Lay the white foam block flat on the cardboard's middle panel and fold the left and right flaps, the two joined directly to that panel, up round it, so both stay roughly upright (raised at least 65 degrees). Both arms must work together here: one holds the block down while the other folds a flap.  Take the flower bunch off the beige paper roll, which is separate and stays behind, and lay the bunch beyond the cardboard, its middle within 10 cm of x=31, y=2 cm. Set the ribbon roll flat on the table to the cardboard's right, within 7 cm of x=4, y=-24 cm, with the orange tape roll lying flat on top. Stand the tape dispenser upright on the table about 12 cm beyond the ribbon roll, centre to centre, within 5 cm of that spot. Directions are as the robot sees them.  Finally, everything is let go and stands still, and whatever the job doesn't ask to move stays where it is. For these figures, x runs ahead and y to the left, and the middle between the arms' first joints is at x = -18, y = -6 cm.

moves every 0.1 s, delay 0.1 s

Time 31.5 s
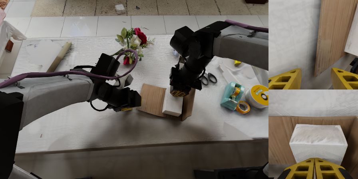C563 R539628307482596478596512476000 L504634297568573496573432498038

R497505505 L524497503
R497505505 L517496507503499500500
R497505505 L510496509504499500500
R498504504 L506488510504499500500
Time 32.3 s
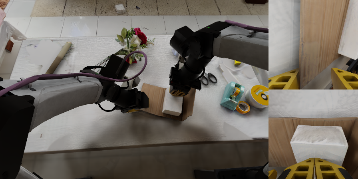C563 R539629308482596479596513476000 L510633295568573494573432500038

R499503501 L519457502505500491500
R499503501 L525456500504501488500
R499503501 L528457499504501486500
R499503502 L532460499504501485500
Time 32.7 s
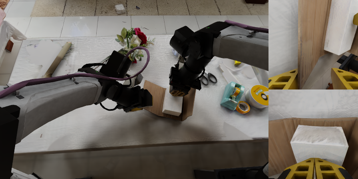C563 R539629308481596479596513476000 L514627294572570494570428501038

R499503501 L535461499505501484500
R499503501 L536465498505500483500
R499503501 L535467498505500483500
R500503502 L525472499505500486500
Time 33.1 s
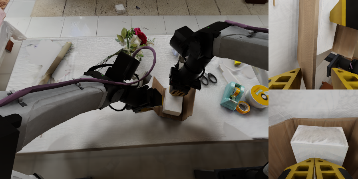C563 R539629308481596479596513476000 L522622293578562494562421501038

R500503502 L517474502505500490500
R499503501 L511478504505500492500
R499503501 L508480503505501494500
R499494501 L498475504505501495500
